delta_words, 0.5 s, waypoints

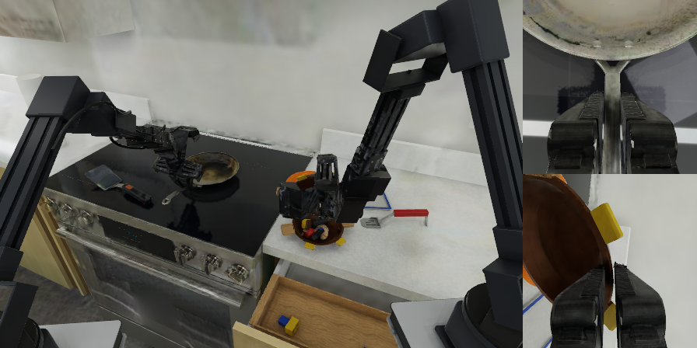R 139 422 639, -11 27 96, -3 -96 27, 6. L -228 555 776, 13 92 36, 94 0 -34, 12. Camera 596, 0 54 84, 100 0 0

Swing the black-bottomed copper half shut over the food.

R right 3 up 3 tipnear 1 ccw 1 tipright 1 open 44 L right 0 tipaway 0 close 12
